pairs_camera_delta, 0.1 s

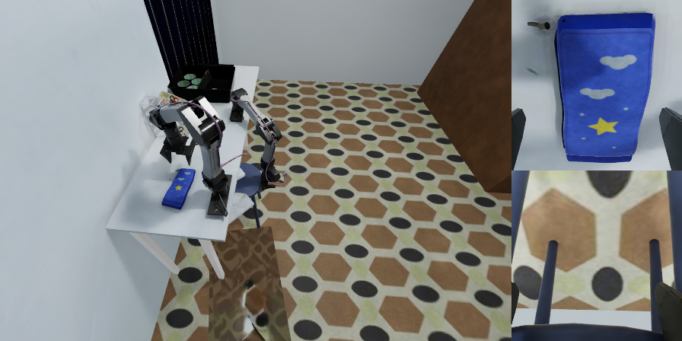R 59 94 1563, 12 60 79, -9 80 -59, 87. L -344 -44 1004, 1 56 83, 99 11 -9, 86. Camera 846, 0 -63 -78

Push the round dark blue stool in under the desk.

R: position x=-9 y=+7 z=-19 rotation rx=-2.0 ry=-1.3 rz=-0.8 | L: position x=+0 y=+0 z=+0 rotation rx=+0.0 ry=+0.0 rz=+0.1 grip=+1
